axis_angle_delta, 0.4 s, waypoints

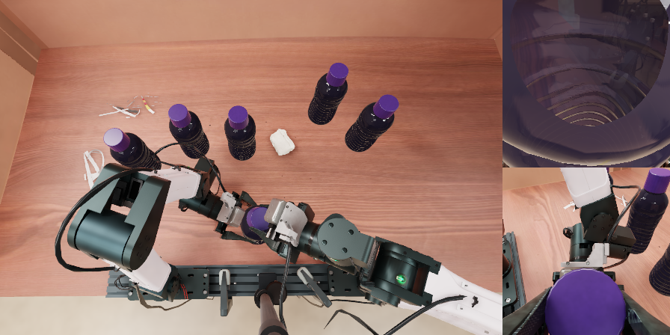R 131 17 235, 40 82 -40, 90 -44 1, 46. L 136 30 85, -40 -89 -22, -92 40 2, 76. Camera 58 28 787, 31 1 -95, -2 -100 -2

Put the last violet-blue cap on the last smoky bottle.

right position: 0.2 0.7 0.2; rotation: -0.90 0.44 0.00 8.7; gripper: 4.1
left position: 0.0 0.0 0.0; gripper: 7.0
